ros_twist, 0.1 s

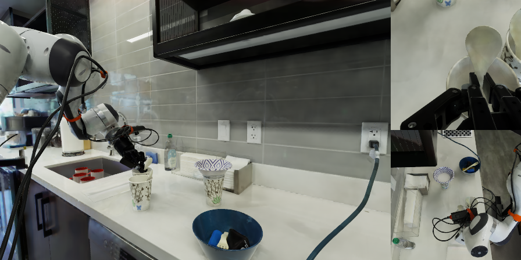R 549 269 115, 23 -69 -68, -95 -32 0, 13. Camera 113 -433 359, 74 67 -9, 67 -74 -1

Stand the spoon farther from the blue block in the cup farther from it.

twist: {linear: {x: 0.002, y: -0.011, z: 0.008}, angular: {x: -0.05, y: -0.04, z: -0.01}}
gripper: {position: 0.003}
